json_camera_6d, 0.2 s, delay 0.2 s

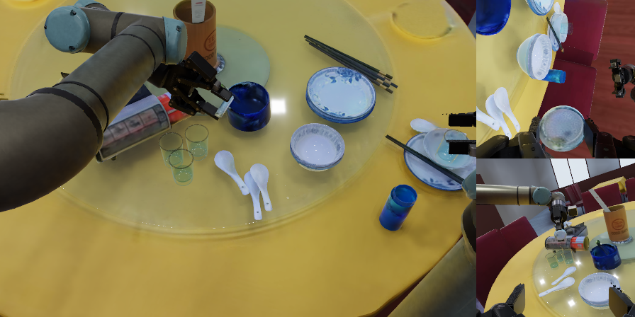R 349 -43 792, -93 -4 37, 33 -52 78, 88. L -33 -103 915, 85 53 3, 37 -54 -75, 50. Camera 881, 2 -60 -80
{"right": {"position": [0.349, -0.043, 0.792], "rotation": [-0.166, -0.851, -0.499, 0.333, -0.525, 0.784], "gripper": 0.088}, "left": {"position": [-0.033, -0.103, 0.915], "rotation": [0.386, -0.649, 0.656, 0.369, -0.543, -0.754], "gripper": 0.050}}

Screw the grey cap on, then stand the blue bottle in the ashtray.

{"right": {"position": [0.349, -0.043, 0.792], "rotation": [-0.166, -0.851, -0.499, 0.333, -0.524, 0.784], "gripper": 0.088}, "left": {"position": [0.148, -0.085, 0.861], "rotation": [0.390, -0.614, 0.686, 0.069, -0.724, -0.686], "gripper": 0.010}}
